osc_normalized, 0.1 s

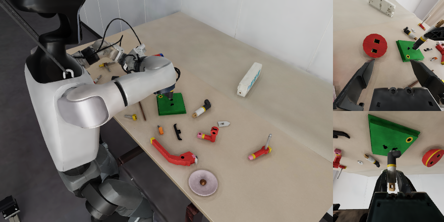R 329 27 89, 66 -15 -74, 20 98 -2, 19. L 332 158 48, 57 -66 -49, -61 -74 29, 81. Camera -66 -547 624, 40 61 -69, 83 -56 0

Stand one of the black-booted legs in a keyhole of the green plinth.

[0.004, 0.009, -0.010, -0.017, -0.018, 0.004, 0.84, 0.000, 0.000, 0.000, 0.000, 0.000, 0.000, -1.00]
